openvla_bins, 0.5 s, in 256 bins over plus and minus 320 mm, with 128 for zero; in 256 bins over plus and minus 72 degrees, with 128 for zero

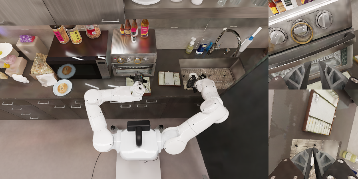R 485 -58 1291, -12 -13 98, -18 -97 -15, 0. L 37 -142 1223, 5 -68 73, 94 27 19, 14. Camera 1253, -1 -47 -88

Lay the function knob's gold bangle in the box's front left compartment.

128 128 128 128 128 128 0 133 112 125 154 117 131 45
